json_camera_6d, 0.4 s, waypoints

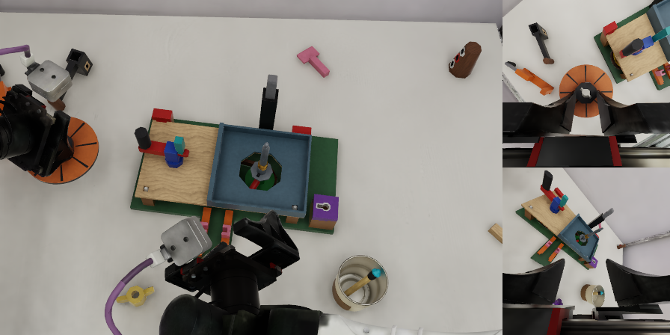R -9 90 711, -12 -72 68, 74 -52 -42, 89. L -306 -37 814, 35 -22 91, 83 52 -20, 44. Camera 863, 4 -44 -90
{"right": {"position": [-0.009, 0.090, 0.711], "rotation": [-0.658, -0.457, -0.598, 0.744, -0.516, -0.424], "gripper": 0.089}, "left": {"position": [-0.306, -0.037, 0.814], "rotation": [0.424, -0.827, -0.369, 0.834, 0.515, -0.197], "gripper": 0.044}}

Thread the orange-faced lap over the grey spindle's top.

{"right": {"position": [-0.009, 0.090, 0.711], "rotation": [-0.657, -0.458, -0.599, 0.745, -0.516, -0.423], "gripper": 0.091}, "left": {"position": [-0.220, -0.076, 0.741], "rotation": [0.542, -0.739, -0.399, 0.704, 0.659, -0.265], "gripper": 0.000}}
